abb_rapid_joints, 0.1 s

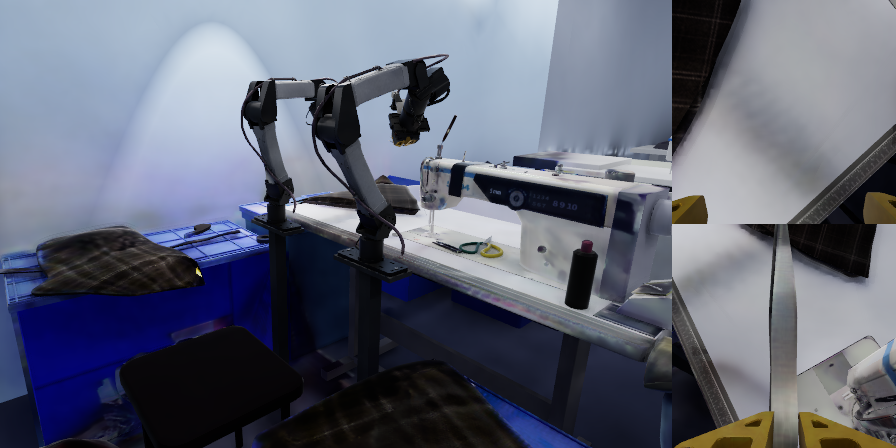R joints -3 60 77 -80 -39 -55, 202 -135 298, 39 61 -69, 87 -49 5, 8. L joints 9 73 77 -79 24 43, 251 202 229, 29 -37 -89, -62 -77 12, 63. Camera -728 -972 410, 61 74 -28, 77 -63 1
T_ROB_R: MoveAbsJ [-3.2,59.7,76.7,-79.8,-38.7,-54.6], vmax, fine, tool0;
T_ROB_R: g_MoveTo 8.5;
T_ROB_L: MoveAbsJ [8.9,73.5,76.8,-79.2,24.3,43.5], vmax, fine, tool0;
T_ROB_L: g_MoveTo 63.3;

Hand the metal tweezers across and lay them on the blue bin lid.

T_ROB_R: MoveAbsJ [18.0,58.9,72.8,-71.0,-31.7,-39.0], vmax, fine, tool0;
T_ROB_R: g_MoveTo 0.0;
T_ROB_L: MoveAbsJ [6.6,71.3,68.8,-77.3,37.0,63.2], vmax, fine, tool0;
T_ROB_L: g_MoveTo 50.1;
